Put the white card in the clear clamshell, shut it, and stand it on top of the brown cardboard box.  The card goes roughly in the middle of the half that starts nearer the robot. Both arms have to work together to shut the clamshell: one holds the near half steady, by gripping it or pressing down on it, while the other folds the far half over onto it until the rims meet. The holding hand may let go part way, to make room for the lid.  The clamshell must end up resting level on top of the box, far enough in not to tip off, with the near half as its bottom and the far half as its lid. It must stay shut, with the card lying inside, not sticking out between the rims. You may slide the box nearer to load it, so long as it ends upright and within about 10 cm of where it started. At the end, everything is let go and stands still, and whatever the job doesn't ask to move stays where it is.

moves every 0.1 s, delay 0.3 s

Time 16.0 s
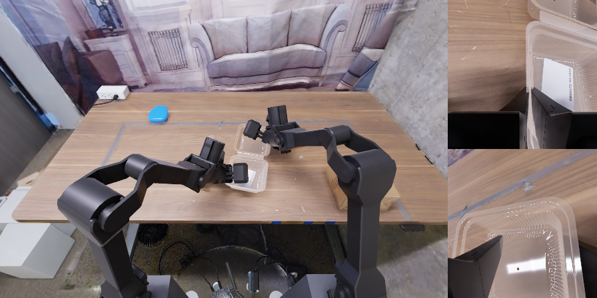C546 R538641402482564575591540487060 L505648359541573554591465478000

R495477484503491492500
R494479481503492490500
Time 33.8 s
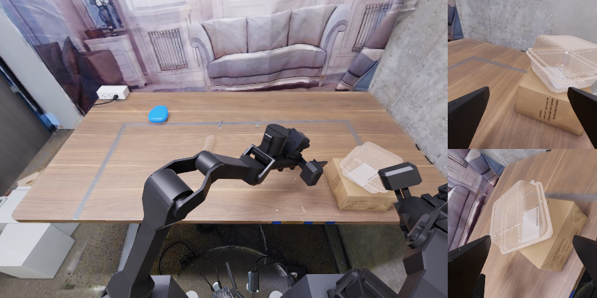C546 R605607317534547581544569442086 L573618355593521530533489406080

hold
hold
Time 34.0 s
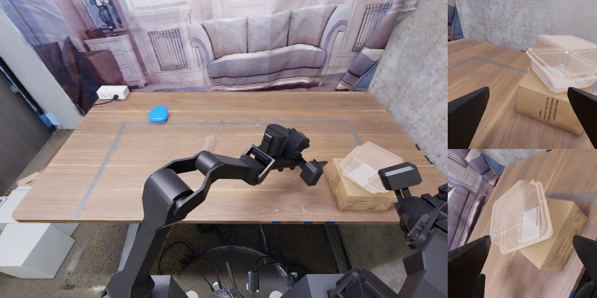C546 R605607317534547581544569442086 L573618355593521530533489406080

hold
hold
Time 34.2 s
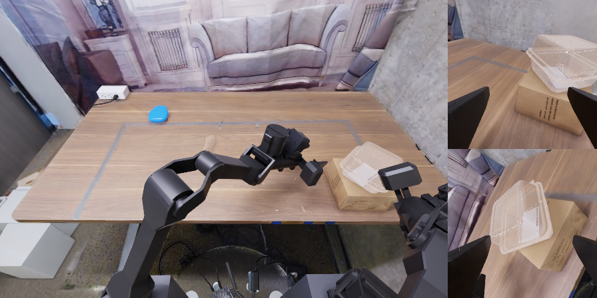C546 R605607317534547581544569442086 L573618355593521530533489406080

hold
hold
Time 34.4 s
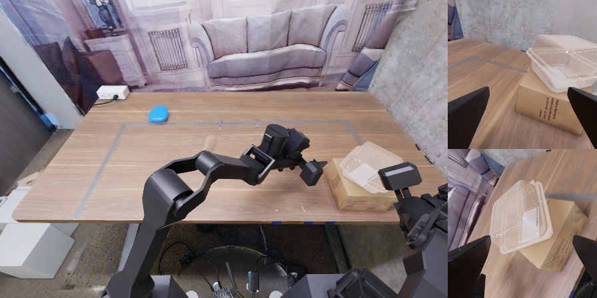C546 R605607317534547581544569442086 L573618355593521530533489406080

hold
hold
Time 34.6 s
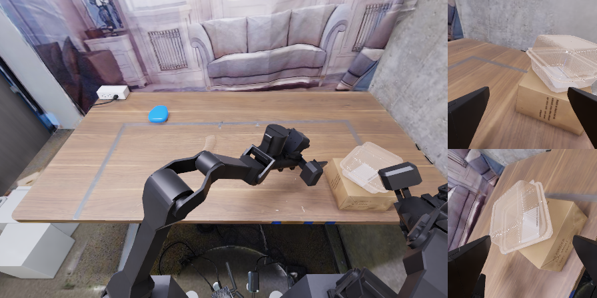C546 R605607317534547581544569442086 L573618355593521530533489406080

hold
hold
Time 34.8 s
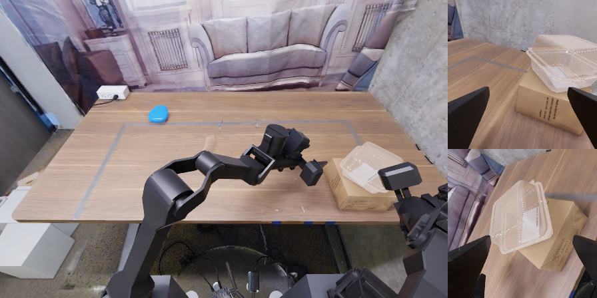C546 R605607317534547581544569442086 L573618355593521530533489406080

done
